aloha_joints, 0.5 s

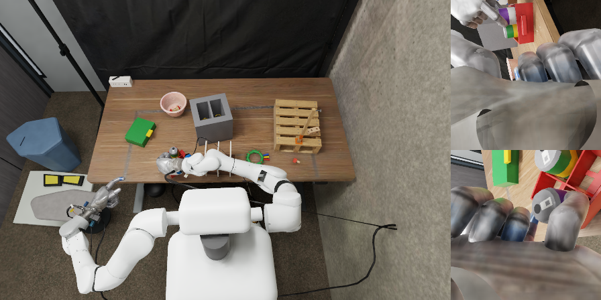R joints -18 -14 -69 -107 -106 43 26, 405 242 100, 70 2 -71, -3 -100 -6, 45, tips -51 -142 219, -55 -210 221, -19 -163 137, 2 -167 131, 22 -172 125. L joints 98 37 -33 -75 -46 -11 -62, 272 461 130, 23 -97 7, 75 13 -65, 91, tips -54 115 214, -58 225 215, -11 152 136, 10 155 132, 31 158 127. Camera -188 -30 1350, 46 -1 -89, -4 -100 -1
[1.713, 0.640, -0.574, -1.313, -0.803, -0.193, -1.075, 0.94, -0.054, 0.115, 0.214, -0.058, 0.225, 0.215, -0.011, 0.152, 0.136, 0.010, 0.155, 0.132, 0.031, 0.158, 0.127, -0.323, -0.247, -1.201, -1.861, -1.858, 0.758, 0.449, 0.48, -0.051, -0.142, 0.219, -0.055, -0.210, 0.221, -0.019, -0.163, 0.137, 0.002, -0.167, 0.131, 0.022, -0.172, 0.125]

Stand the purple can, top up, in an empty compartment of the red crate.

[1.713, 0.640, -0.574, -1.313, -0.803, -0.193, -1.075, 0.95, -0.054, 0.116, 0.214, -0.058, 0.225, 0.215, -0.011, 0.152, 0.136, 0.010, 0.155, 0.132, 0.031, 0.158, 0.127, -0.336, -0.259, -1.223, -1.842, -1.897, 0.721, 0.411, 0.62, -0.052, -0.138, 0.220, -0.056, -0.211, 0.221, -0.019, -0.163, 0.137, 0.001, -0.167, 0.131, 0.022, -0.172, 0.125]
